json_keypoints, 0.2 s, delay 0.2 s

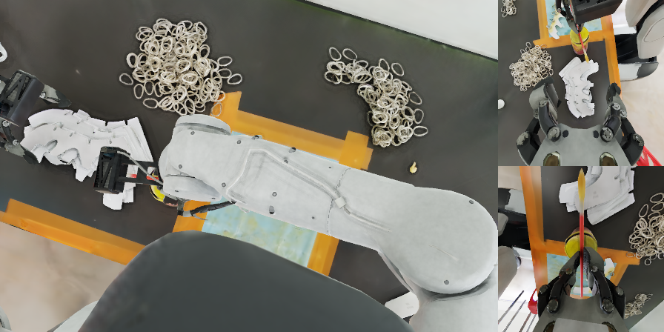R 262 188 100, -9 29 -95, 97 26 -1, 5. L 254 375 186, -2 -74 -67, -100 3 0, 90. Camera 181 7 1038, 16 7 -98, 38 -92 0
{"right": {"points": [272.6, 153.0, 214.3, 250.0, 185.0, 100.1, 274.5, 191.5, 99.9]}, "left": {"points": [256.3, 463.8, 266.5, 199.3, 376.5, 185.6, 308.8, 373.6, 185.7]}}

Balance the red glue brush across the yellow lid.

{"right": {"points": [271.9, 153.3, 213.8, 241.1, 183.2, 99.7, 281.9, 194.1, 99.4]}, "left": {"points": [256.1, 463.8, 266.5, 199.3, 376.6, 185.5, 308.8, 373.8, 185.8]}}
